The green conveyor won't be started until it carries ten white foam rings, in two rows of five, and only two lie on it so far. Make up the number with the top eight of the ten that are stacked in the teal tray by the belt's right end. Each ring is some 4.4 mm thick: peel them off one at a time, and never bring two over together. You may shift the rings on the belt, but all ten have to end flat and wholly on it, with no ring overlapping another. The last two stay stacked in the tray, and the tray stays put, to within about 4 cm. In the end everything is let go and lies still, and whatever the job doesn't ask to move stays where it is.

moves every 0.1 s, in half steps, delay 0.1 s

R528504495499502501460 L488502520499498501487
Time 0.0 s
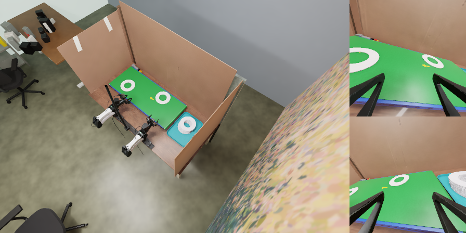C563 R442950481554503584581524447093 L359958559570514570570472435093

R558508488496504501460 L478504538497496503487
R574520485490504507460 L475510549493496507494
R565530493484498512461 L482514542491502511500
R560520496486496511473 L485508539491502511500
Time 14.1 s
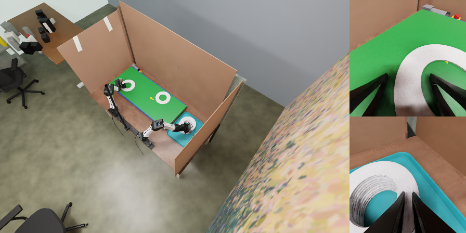C563 R546984458574562526532500405015 L320986630505561579600499495081

R518498502
R518498502
R516500502
R516502502
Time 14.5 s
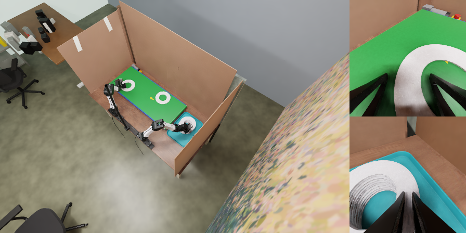C563 R546985458574562526532500405015 L320986630505561579600499495081

R516502502
R513504502
R513506502
R513506502
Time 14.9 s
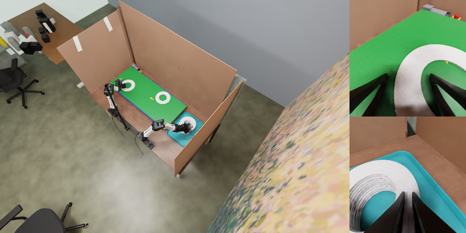C563 R546986458574562526532500405015 L320986630505561579600499495081

R511508500
R510510499
R510510499
R508514500
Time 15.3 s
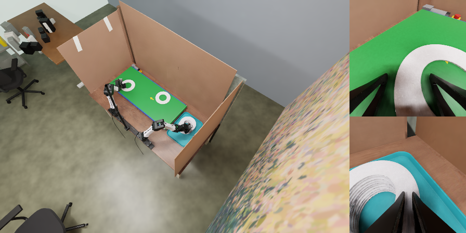C563 R547986458575561526532500405015 L320986630505561579600499495081

R507516502
R507518502
R506520500
R504522499
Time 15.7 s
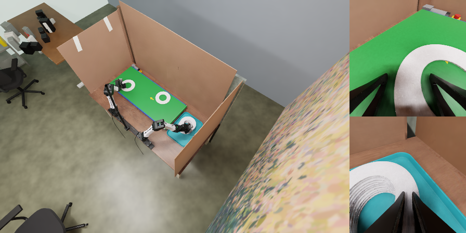C563 R547986458576560526532500405015 L320986630505561579600499495081

R503524500
R503526500
R501530499
R501532499
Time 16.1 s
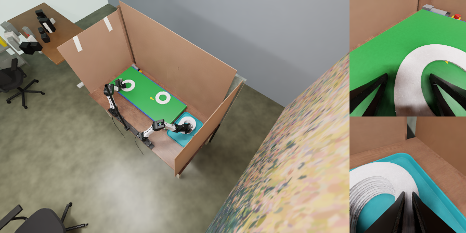C563 R548986458576559526533500405015 L320986630505561579600499495081

R499534499498500507500
R500500500500500500500
hold
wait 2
R499488499498500504540
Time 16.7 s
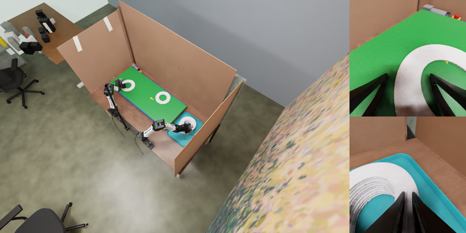C563 R548986458577559526533500405015 L320986630505561579600499495081

R499474499498500510540
R499476499498502507540
R503476500500502500526
R508478500500502494514
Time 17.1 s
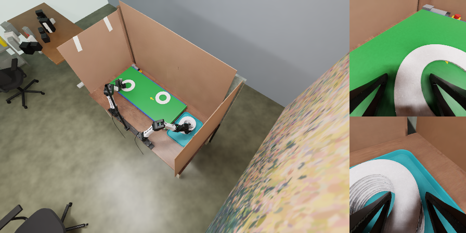C563 R547987458573564526533501406072 L320986630505561579600499495081

R510482499
R509484497
R507488499
R506494497
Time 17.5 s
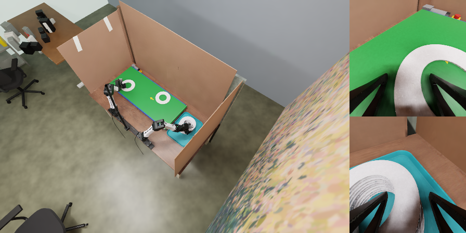C563 R547986458573563526533500405080 L320986630505561579600499495081

R506496497
R503500497
R503504497
R502506496
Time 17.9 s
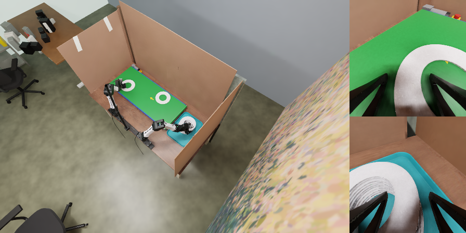C563 R548985458574562526533500405080 L320986630505561579600499495081

R500508497
R500512497
R500514497
R499514496
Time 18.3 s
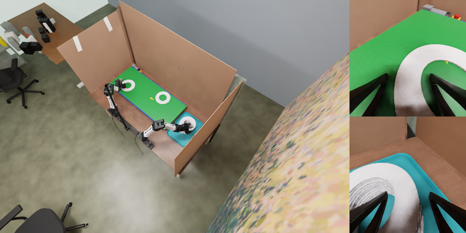C563 R548985458575561526533500405080 L320986630505561579600499495081

R499514496
R499514496
R499514496
R497514497
R497514497
R499514499
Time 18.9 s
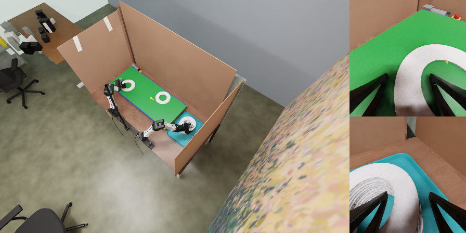C563 R548985458575561526532500405080 L320986630505561579600499495081

R499510499
R500504500
hold
hold
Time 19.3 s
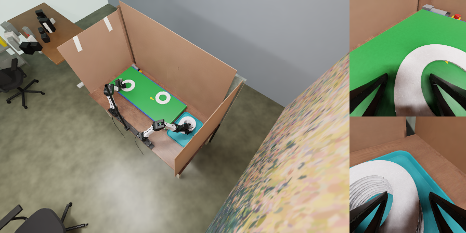C563 R548987458575562525532500405080 L320986630505561579600499495081

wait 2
R501496501
R501496501
R501496501
R501496501
R500496500
R501496501
R500496500
R501496501
R501496501
R501496501
R501496501
R501496501
R501496501
R501496501
R501496501
R500496500
R501496501
R501496501
R501496501
R500496500
R500496500
R501496501
R501496501
R503496500
R503496500
R501496501
R503496500
R503496500
R503496500500498500495 L500500500500500500495
R501496501500498500495 L500500500500500500495
R500496500501498499491 L499500499500500500491
R500498500500500500491 L497500500500500500491
